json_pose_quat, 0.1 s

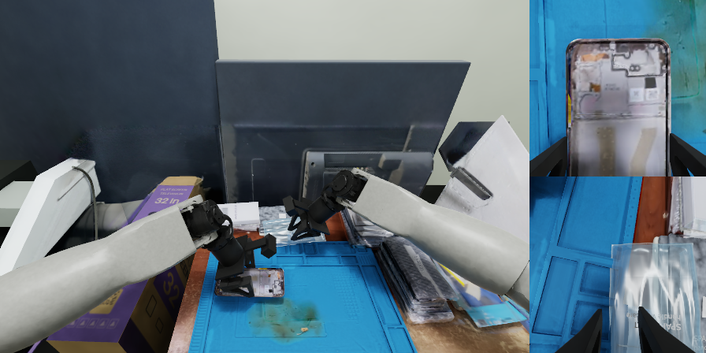R 675 -23 52, 6 59 -80, 97 16 19, 28. L 535 93 41, -2 -43 -90, -100 4 0, 74. Base. Camera 151 62 586, 84 -1 -55, 0 -100 0
{"right": {"position": [0.675, -0.023, 0.052], "rotation": [0.168, -0.592, -0.742, -0.265], "gripper": 0.028}, "left": {"position": [0.535, 0.093, 0.041], "rotation": [0.161, 0.676, -0.703, 0.152], "gripper": 0.074}, "base": [0.000, 0.000, 0.000]}

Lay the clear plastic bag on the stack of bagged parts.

{"right": {"position": [0.677, -0.023, 0.054], "rotation": [0.161, -0.592, -0.740, -0.276], "gripper": 0.034}, "left": {"position": [0.538, 0.092, 0.035], "rotation": [0.157, 0.675, -0.704, 0.156], "gripper": 0.062}}
